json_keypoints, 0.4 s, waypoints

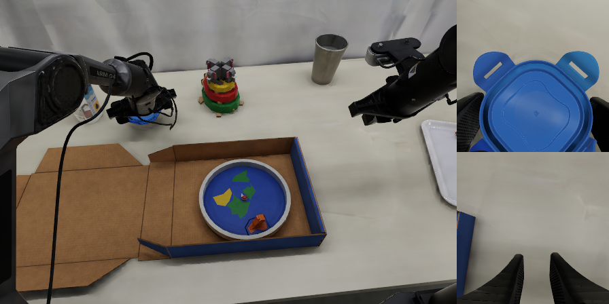R 319 -267 165, 41 5 -91, 13 -99 0, 21. L 525 220 35, 55 23 -81, 38 -93 0, 87. Camera -49 37 548, 63 -4 -78, -9 -100 -2
{"right": {"points": [269.6, -272.3, 273.8, 316.2, -246.0, 164.4, 321.4, -287.1, 164.6]}, "left": {"points": [459.7, 192.4, 132.0, 545.6, 170.3, 35.1, 505.1, 269.2, 35.6]}}

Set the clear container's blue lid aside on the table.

{"right": {"points": [269.6, -272.3, 273.6, 316.1, -246.0, 164.2, 321.4, -287.0, 164.4]}, "left": {"points": [460.8, 192.6, 118.0, 545.9, 173.1, 21.3, 507.4, 266.9, 21.6]}}
